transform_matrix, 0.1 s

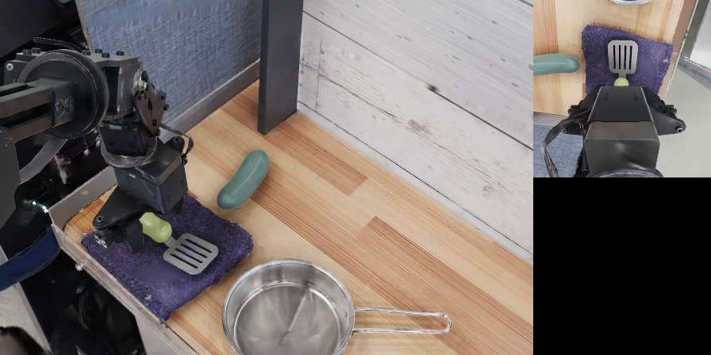R 269 180 34, 2 0 -100, -99 -16 -2, 37. Camera 87 -124 528, 45 42 -79, 69 -73 0
matrix: 0.158 -0.987 0.022 0.269 -0.987 -0.158 -0.001 0.180 0.004 -0.021 -1.000 0.034; gripper: 0.037

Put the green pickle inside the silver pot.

matrix: 0.162 -0.987 0.006 0.270 -0.987 -0.162 -0.011 0.177 0.012 -0.005 -1.000 0.060
